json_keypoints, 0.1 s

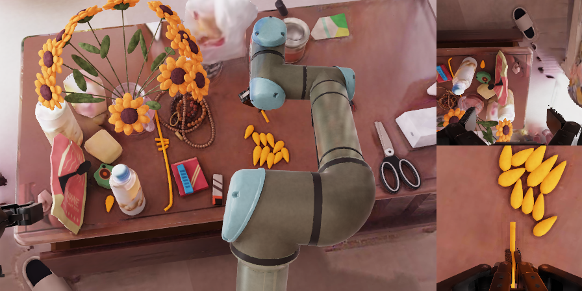R 739 -245 47, 0 0 -100, -27 96 0, 5. L 371 289 420, 49 1 -87, 3 100 2, 88. Camera -2 -27 1297, 45 -6 -89, -14 -99 0
{"right": {"points": [739.2, -245.2, 167.0, 742.6, -256.9, 47.0, 735.9, -233.2, 47.0]}, "left": {"points": [312.6, 287.9, 524.9, 372.5, 342.4, 421.4, 369.8, 234.9, 419.1]}}

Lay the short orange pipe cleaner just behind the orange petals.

{"right": {"points": [745.5, -232.5, 163.2, 748.4, -242.3, 43.2, 742.6, -223.1, 43.2]}}
